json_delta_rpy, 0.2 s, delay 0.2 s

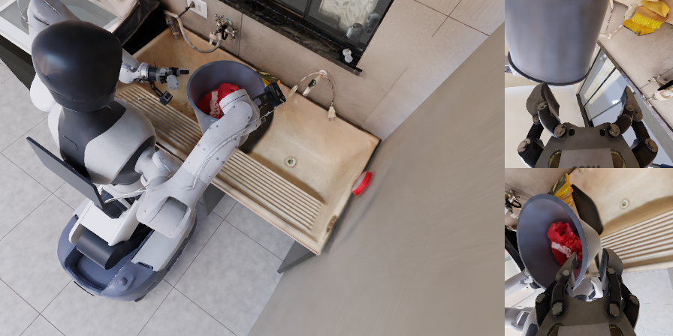R 311 -393 575, 61 12 -78, -32 -87 -38, 41. L 384 -16 441, 41 -91 11, 86 34 -38, 117. Camera -228 -641 1353, 42 16 -89, 55 -83 11

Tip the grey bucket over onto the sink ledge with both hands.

{"right": {"position": {"x": 12.8, "y": -11.7, "z": -13.8}, "rotation": {"roll": 6.9, "pitch": -1.6, "yaw": -0.1}, "grip": 0.22}, "left": {"position": {"x": -10.5, "y": -14.1, "z": -3.4}, "rotation": {"roll": 3.3, "pitch": -4.2, "yaw": -4.4}, "grip": 0.92}}
